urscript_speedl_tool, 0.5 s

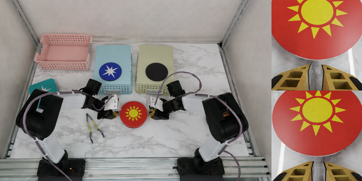R 88 935 420, -71 71 1, 2 1 100, 13. L -82 937 421, 71 70 -2, -1 -2 -100, 13. Camera 969, 1 86 51, 100 -1 0

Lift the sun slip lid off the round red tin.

speedl(in_tool([0.018, -0.001, 0.011, 0.00, 0.00, -0.03]), a=5) # right
rq_move(221) # right
speedl(in_tool([0.018, 0.001, 0.011, 0.00, 0.00, 0.03]), a=5) # left
rq_move(222) # left
